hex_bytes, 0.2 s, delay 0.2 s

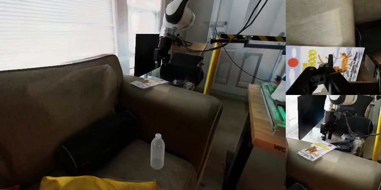R 103 201 831, -20 95 -23, -66 -30 -69, 59. Camera 469, 0 42 91, 100 -1 0

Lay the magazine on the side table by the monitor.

73F6E67AD7167CA83F680
